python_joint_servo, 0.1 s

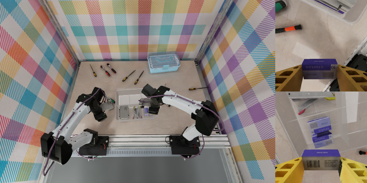R joints 49 88 67 -62 2 -34, 198 -95 115, 10 6 -99, 98 -15 9, 50. L joints -18 61 48 -72 3 43, 155 246 119, 7 -8 -99, -88 -48 -2, 49. Camera -162 6 950, 51 0 -86, 0 -100 -1
right.servo_j([0.856, 1.543, 1.164, -1.080, 0.032, -0.585])
right.gripper.move(0.050)
left.servo_j([-0.315, 1.057, 0.833, -1.250, 0.051, 0.747])
left.gripper.move(0.049)

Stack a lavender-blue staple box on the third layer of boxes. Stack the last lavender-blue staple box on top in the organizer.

right.servo_j([0.879, 1.619, 1.195, -1.016, 0.010, -0.780])
right.gripper.move(0.039)
left.servo_j([-0.431, 1.136, 0.847, -1.143, 0.127, 0.988])
left.gripper.move(0.039)
